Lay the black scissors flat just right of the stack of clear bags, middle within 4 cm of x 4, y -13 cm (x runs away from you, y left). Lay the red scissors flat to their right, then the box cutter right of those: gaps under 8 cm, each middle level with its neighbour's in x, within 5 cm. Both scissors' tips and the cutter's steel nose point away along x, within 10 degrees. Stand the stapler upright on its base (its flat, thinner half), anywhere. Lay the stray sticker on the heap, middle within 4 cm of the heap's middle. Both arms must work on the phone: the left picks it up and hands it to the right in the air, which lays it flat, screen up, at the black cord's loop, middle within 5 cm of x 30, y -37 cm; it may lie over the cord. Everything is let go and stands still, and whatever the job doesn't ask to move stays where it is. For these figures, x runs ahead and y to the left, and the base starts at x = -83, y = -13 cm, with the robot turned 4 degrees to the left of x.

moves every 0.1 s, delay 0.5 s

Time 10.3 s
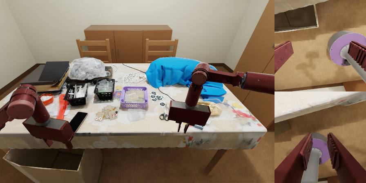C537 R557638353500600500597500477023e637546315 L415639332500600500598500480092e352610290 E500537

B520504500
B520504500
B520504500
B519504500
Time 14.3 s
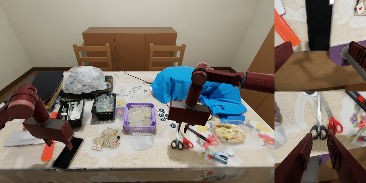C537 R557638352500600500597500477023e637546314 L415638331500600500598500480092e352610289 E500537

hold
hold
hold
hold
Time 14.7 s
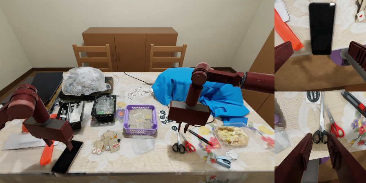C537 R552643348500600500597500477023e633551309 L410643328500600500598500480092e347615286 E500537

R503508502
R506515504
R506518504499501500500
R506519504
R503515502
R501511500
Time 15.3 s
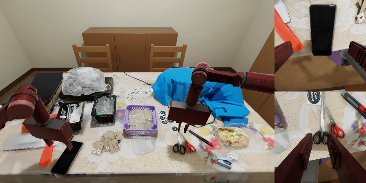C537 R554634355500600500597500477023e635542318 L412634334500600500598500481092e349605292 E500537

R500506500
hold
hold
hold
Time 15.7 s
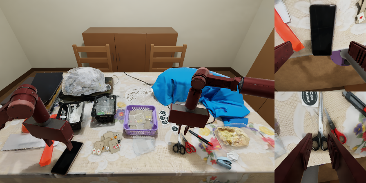C537 R556641357500600499597499476023e635545318 L412634334500600500598500481092e349605292 E500537

R501511501500501500500
R501523501501502500500
R500528500
R500528500
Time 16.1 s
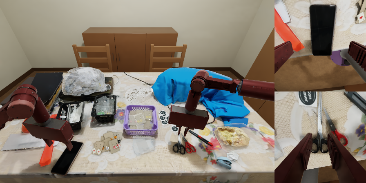C537 R556643357500600499597499476023e635547318 L412634334500600500598500481092e349605292 E500537

R500521500
R500514499
R500506500
hold
R499502500500500500494
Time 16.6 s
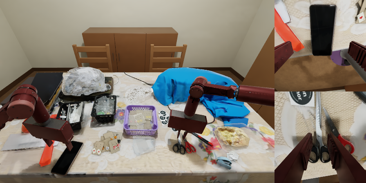C537 R557654358500600500597500474023e635551319 L412634334500600500598500481092e349605292 E500537

R500502500500500500494
R500501500500500500489
R502501499500500500490
R501500499500500500492
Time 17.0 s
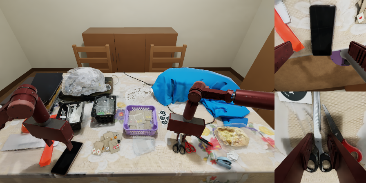C537 R557657358500600500597500474023e634553319 L412634334500600500598500481092e349605292 E500537

R500501499500500500492
R500501500500500500495
R500501500500500500495
R500501500500500500504
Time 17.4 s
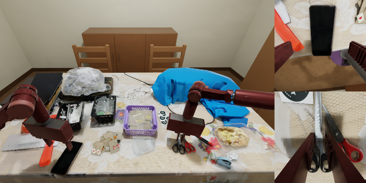C537 R557657358500600500596500474015e634553319 L412634334500600500598500481092e349605292 E500537

hold
hold
hold
R499491499
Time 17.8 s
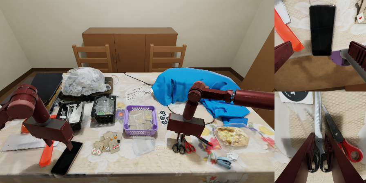C537 R557657358500600500596500474014e634553319 L412634334500600500598500481092e349605292 E500537

R499481499
R488478494499497500500
R476477489500494500500
R465487484500492500500
R458497480500490500500
R459503479500490500500
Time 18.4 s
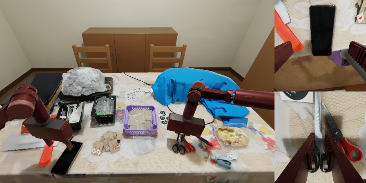C537 R557656358500600500597500474014e634552319 L412634334500600500598500481092e349605292 E500537

R463506481499491500500
R477513488499495500500
R488519494500497500500
R495512497
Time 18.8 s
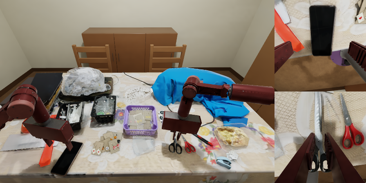C537 R544648352500600500599500485014e627549322 L412634334500600500598500481092e349605292 E500537

R499504499
hold
hold
R499504499
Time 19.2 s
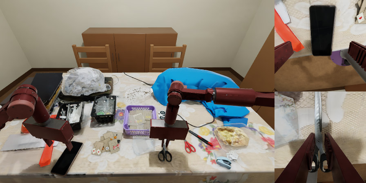C537 R532653346500600499600500494014e618551325 L412634334500600500598500481092e349605292 E500537

R499508499
R500509500
R500509500
R500505499500501500514
R500501500500501500514
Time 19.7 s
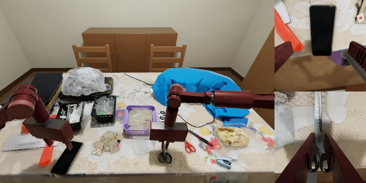C537 R533654346501600499600499494014e617553326 L412634334500600500598500481092e349605292 E500537

R499501500500500500505
R500500500 B500500500
R500500500
R500502501
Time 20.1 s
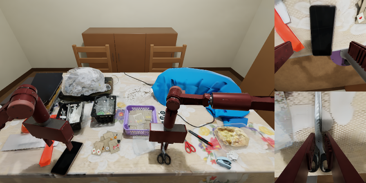C537 R533657346501600499600499494022e617555326 L412634334500600500598500481092e349605292 E500537

hold
R500489500
R500478500
R502467501
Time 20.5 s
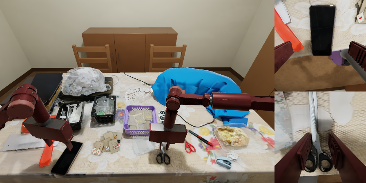C537 R532657346501600499600499494027e617554326 L412634334500600500598500481092e349605292 E500537

R505458503500499500500
R520463509500494500500
R534472513500491500500
R543485517500490500500
R546496518501488500500
R547500517500489500500
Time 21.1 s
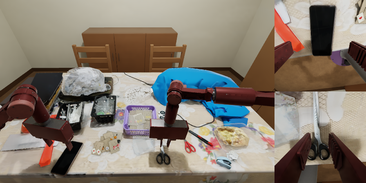C537 R533644346501600499600499495027e620549324 L412634334500600500598500481092e349605292 E500537

R546501517500490500500
R531510511500493500500
R518518506500496500500
R508517503
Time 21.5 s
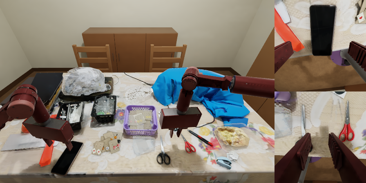C537 R550637352501600500599499513027e631544319 L412634334500600500598500481092e349605292 E500537

R502514500
R500508500
R500503500
hold
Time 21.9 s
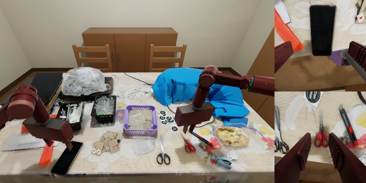C537 R563639358501600500597499523027e641544315 L412634334500600500598500481092e349605292 E500537

hold
hold
R499511502500499500500
R497522503500498501500
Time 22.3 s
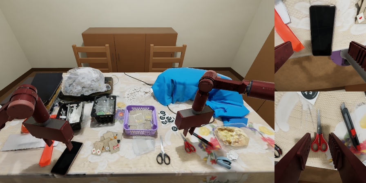C537 R564643358501600500597499525027e641547315 L412634334500600500598500481092e349605292 E500537

R498527501
R499528500
R500521499
R500514499
R500507500
hold
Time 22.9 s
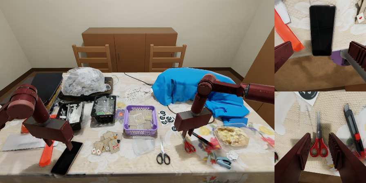C537 R564649359500600500597500525027e641549315 L412634334500600500598500481092e349605292 E500537

R500500500500499500494
R500500500500499500494
R500501500500500500489
R500501500500500500489
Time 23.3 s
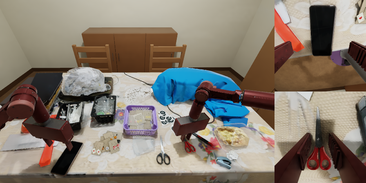C537 R564657359500600500597500525027e640553316 L412634334500600500598500481092e349605292 E500537

R500500500500500500491
R500500500500500500493
R500500500500500500493
R500500500499500500495
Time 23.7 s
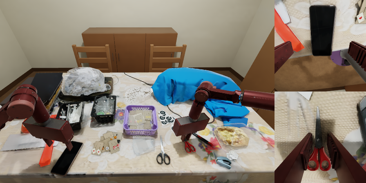C537 R564657359500600500597500526016e640553316 L412634334500600500598500481092e349605292 E500537

R500500500499500500495
R500500499500500500504
R500501499
R500501500
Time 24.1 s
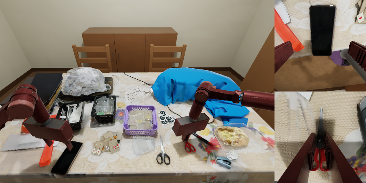C537 R564657359500600500597500526012e640553316 L412634334500600500598500481092e349605292 E500537

hold
hold
R499490500
R499480500
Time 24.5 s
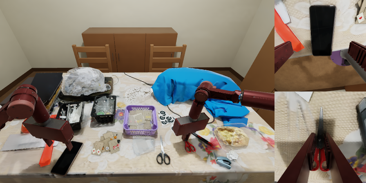C537 R564657359500600500597500526012e640553316 L412634334500600500598500481092e349605292 E500537

R490476492500507499500
R480475485500514499500
R473488481500518500500
R468501478501521500500
R478513484501513499500
R490520492500505500500
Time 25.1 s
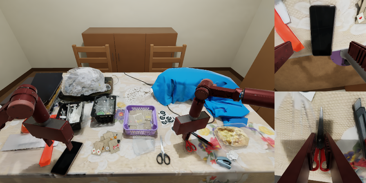C537 R563652358501600499598499521012e638551317 L412634334500600500598500481092e349605292 E500538

R496512497
R500503500
R501501500
hold
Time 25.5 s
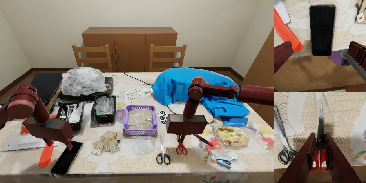C537 R552649350501600500600499497012e635549319 L412634334500600500598500481092e349605292 E500538

hold
R500504500
R500508500
R500510500
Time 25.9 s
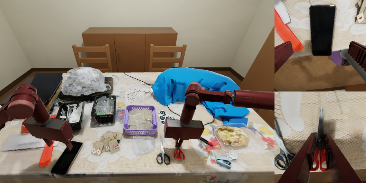C537 R551653348501600500600499494012e633551320 L412634334500600500598500481092e349605292 E500538

R500510500
R499506500499499500514
R500502500499499500514
R500500499500500500505
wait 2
